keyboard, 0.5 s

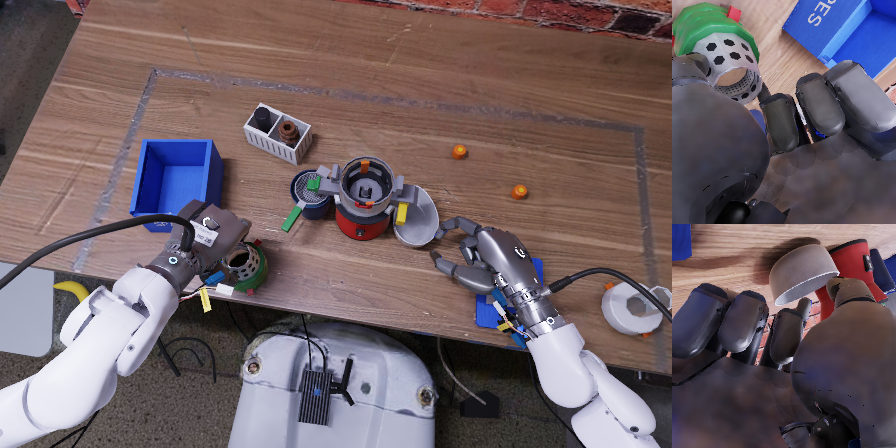R 173 747 252, -73 60 31, -32 10 -94, 23, tips -49 -147 229, -46 -175 230, -20 -138 138, 3 -141 131, 16 -149 122. L -173 731 222, -18 98 1, 6 0 100, 49, tips -74 143 214, -75 204 215, -36 150 119, -14 155 117, 2 161 108. Camera 810, 0 93 36, 100 0 0

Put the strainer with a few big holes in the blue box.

R> d3 r17 s3 k1 q2 l5 z2 L> r26 x48
